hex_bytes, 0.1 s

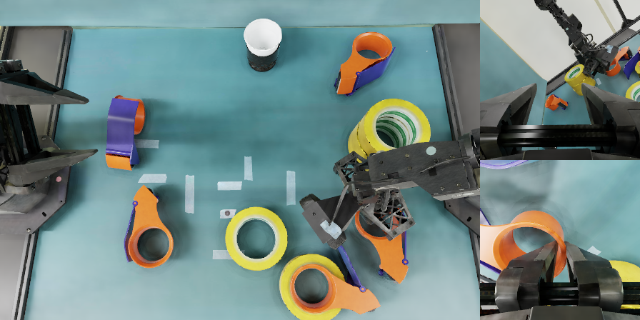R 217 635 94, 20 98 -6, -51 15 85, 6. L -203 353 142, 100 0 -2, -1 62 -79, 55. Camera 679, -4 96 28, 100 4 0

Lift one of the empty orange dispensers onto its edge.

7F17EE74A7FB8097FEFFF8008008008008008001D0
